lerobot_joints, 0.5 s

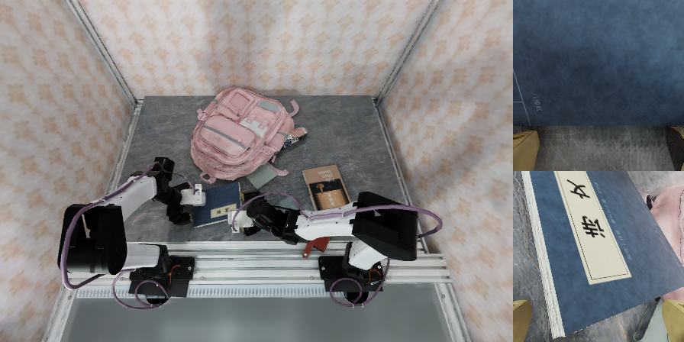R joints 69 92 35 18 17 -41, 189 46 48, 53 58 -62, 77 -3 63, 85. L joints 1 80 37 -43 18 82, 205 239 13, 4 -31 -95, -99 -12 0, 84. Camera -114 0 849, 49 0 -87, -1 -100 0
{"right_j1.pos": 68.9, "right_j2.pos": 91.9, "right_j3.pos": 34.7, "right_j4.pos": 17.9, "right_j5.pos": 16.6, "right_j6.pos": -40.8, "right_grip.pos": 87, "left_j1.pos": 0.8, "left_j2.pos": 80.0, "left_j3.pos": 36.8, "left_j4.pos": -43.3, "left_j5.pos": 18.0, "left_j6.pos": 81.5, "left_grip.pos": 86}

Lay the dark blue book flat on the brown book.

{"right_j1.pos": 72.5, "right_j2.pos": 91.3, "right_j3.pos": 35.5, "right_j4.pos": 28.0, "right_j5.pos": 22.3, "right_j6.pos": -57.4, "right_grip.pos": 50, "left_j1.pos": 0.4, "left_j2.pos": 80.9, "left_j3.pos": 35.6, "left_j4.pos": -42.0, "left_j5.pos": 19.5, "left_j6.pos": 82.9, "left_grip.pos": 86}
